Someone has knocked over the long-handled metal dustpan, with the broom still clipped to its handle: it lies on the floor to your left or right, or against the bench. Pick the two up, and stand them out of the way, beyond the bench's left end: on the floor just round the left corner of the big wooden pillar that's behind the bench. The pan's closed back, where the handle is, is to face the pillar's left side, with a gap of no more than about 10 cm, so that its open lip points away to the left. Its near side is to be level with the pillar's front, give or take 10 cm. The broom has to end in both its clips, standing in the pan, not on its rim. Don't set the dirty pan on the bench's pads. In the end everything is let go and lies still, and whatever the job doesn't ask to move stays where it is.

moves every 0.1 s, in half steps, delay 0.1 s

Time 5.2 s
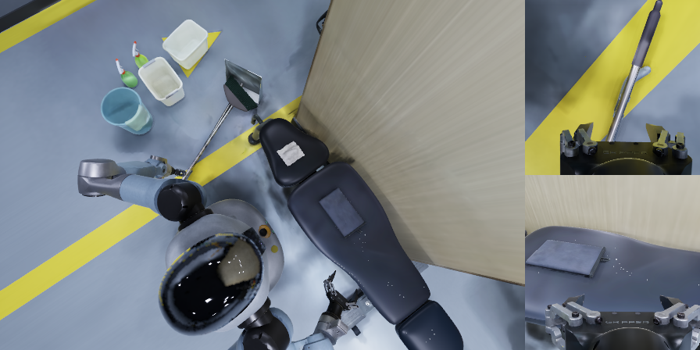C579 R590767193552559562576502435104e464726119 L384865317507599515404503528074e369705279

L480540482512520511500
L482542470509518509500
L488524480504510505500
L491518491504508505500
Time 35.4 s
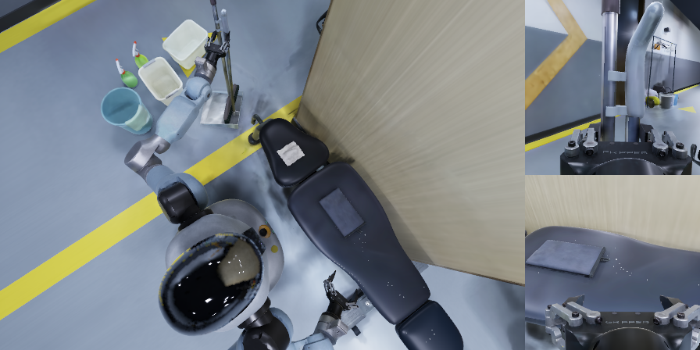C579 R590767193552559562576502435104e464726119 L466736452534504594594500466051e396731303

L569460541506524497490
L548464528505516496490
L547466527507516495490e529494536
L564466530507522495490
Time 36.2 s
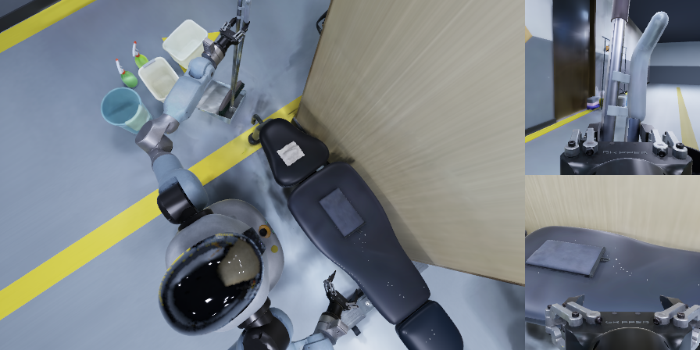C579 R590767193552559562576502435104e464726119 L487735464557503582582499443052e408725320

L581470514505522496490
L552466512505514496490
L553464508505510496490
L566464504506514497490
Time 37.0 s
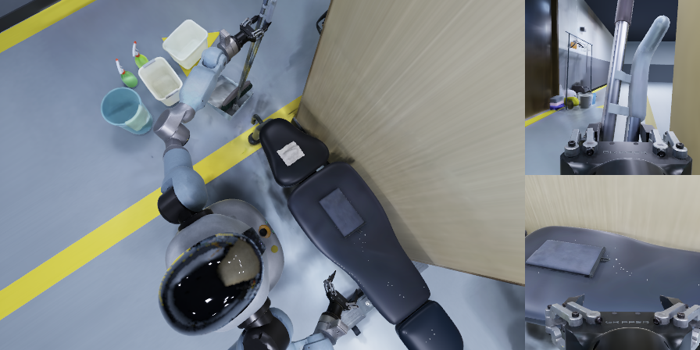C579 R590767193552559562576502435104e464726119 L513736465574505567567499426053e426724330

L579458501506516494490
L553458503506510494490
L549458506506510494490
L561462505507512495490
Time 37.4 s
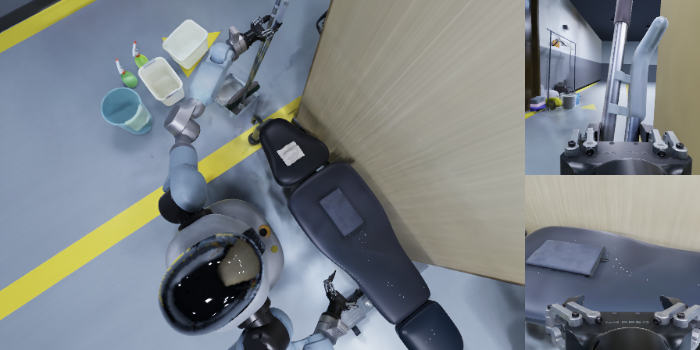C579 R590767193552559562576502435104e464726119 L524736464579504561561498421052e435722334

L576462502506514494490
L553460503506510494490
L548462499506508494490
L558466493506510494490
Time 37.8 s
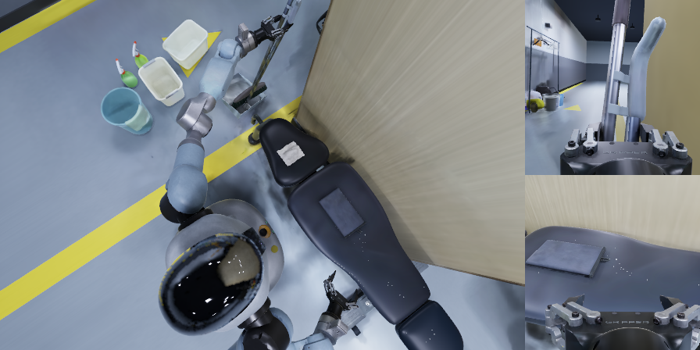C579 R590767193552559562576502435104e464726119 L537736463584504554554499416052e448718337

L575468483504514493490
L553468490502510492490
L548472487504508493490
L553476481503510495490
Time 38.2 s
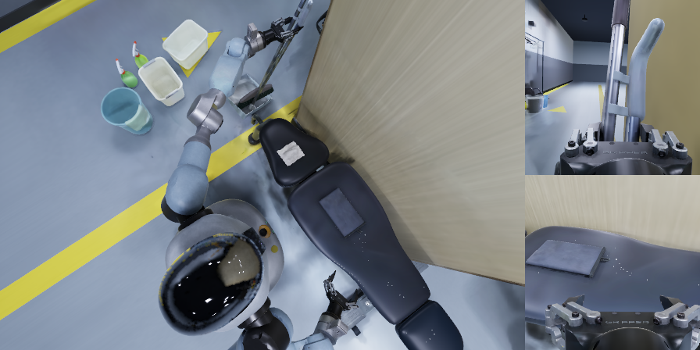C579 R590767193552559562576502435104e464726119 L547736460588503548548497413052e456714339

L565478471501512494490
L550478479501508494490e534490500
L528490486503502495490
L514500491503500495490
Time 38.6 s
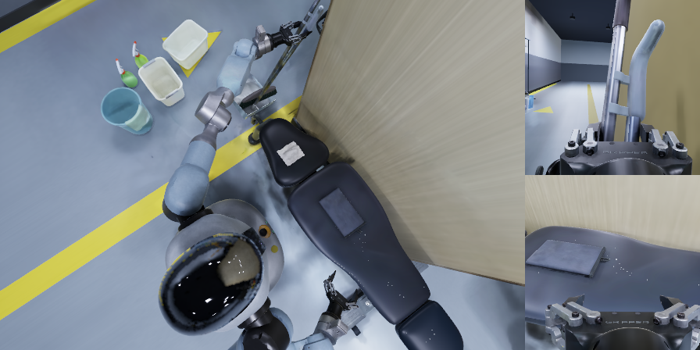C579 R590767193552559562576502435104e464726119 L556737455590501544544497410053e463712339

L511502488
L508510493
L501518498
L501518498
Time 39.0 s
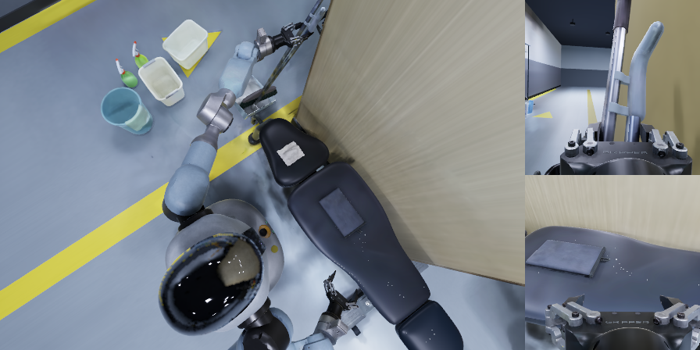C579 R590767193552559562576502435104e464726119 L557737454590499543543497410053e464712339

L495520497
L490522493
L487524491
L486528488
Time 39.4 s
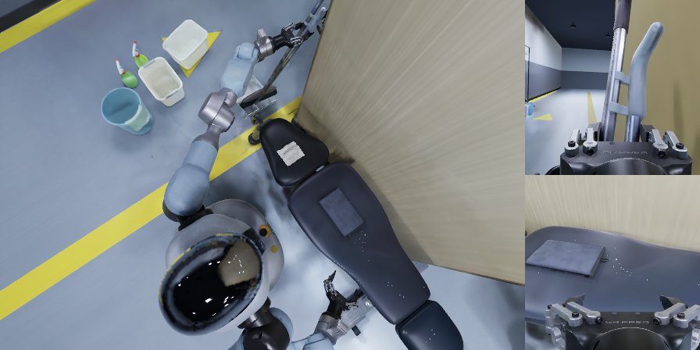C579 R590767193552559562576502435104e464726119 L557737453590498543543497410053e464713338

L488530489
L485534490
L488534493
L489534494495500504490
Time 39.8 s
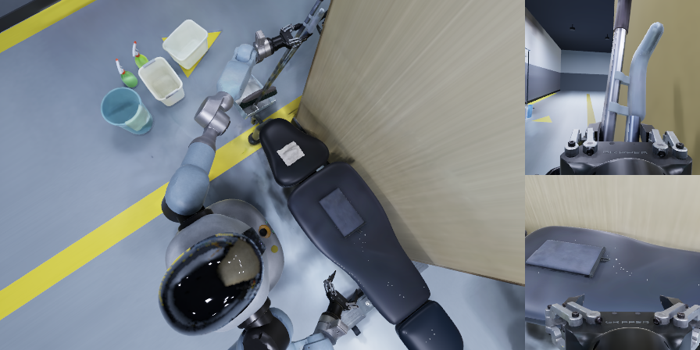C579 R590767193552559562576502435104e464726119 L556737453590497543543497410053e461716338

L491534495495500504490
L493534496495500504490
L493536496495500504490
L493536496495500504490
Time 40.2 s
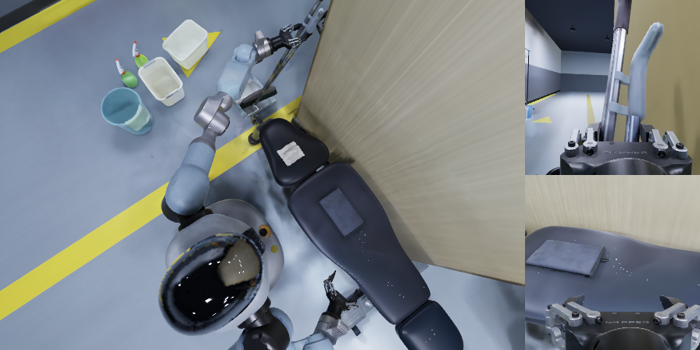C579 R590767193552559562576502435104e464726119 L555737453590496543543497410053e460716337

L496536495496500507490
L496536495496500507490
L494536494496500507490
L494536494495500504490
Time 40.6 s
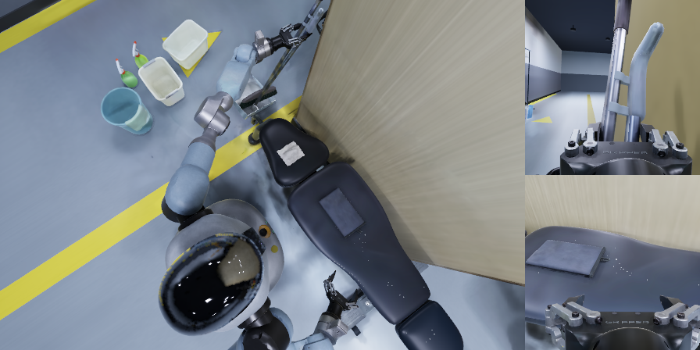C579 R590767193552559562576502435104e464726119 L555737453590496543543497410053e460716337

L494534494495500504490
L493534496495500504490
L494536494496500507490
L494536494496500507490
L493534496496500507490
